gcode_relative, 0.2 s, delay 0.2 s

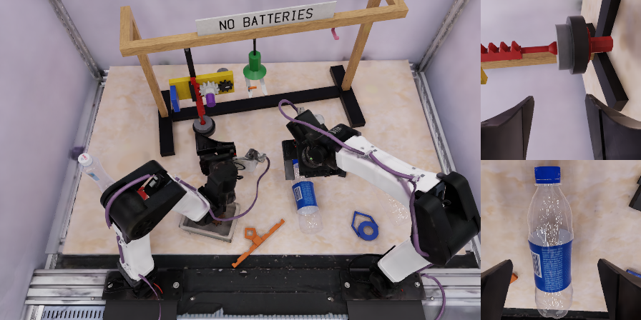R 274 -133 109, 39 2 -92, 9 -100 2, 87. L 366 157 126, 98 18 -11, -11 -2 -99, 52. Camera -157 16 960, 49 4 -87, 1 -100 -4

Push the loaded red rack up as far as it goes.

T1 G91 G1 X0.0 Y-0.2 Z-0.6 A0.0 B0.0 C0.0 S87.3
T2 G91 G1 X1.8 Y-4.0 Z-4.7 A0.6 B-0.2 C0.2 S51.2
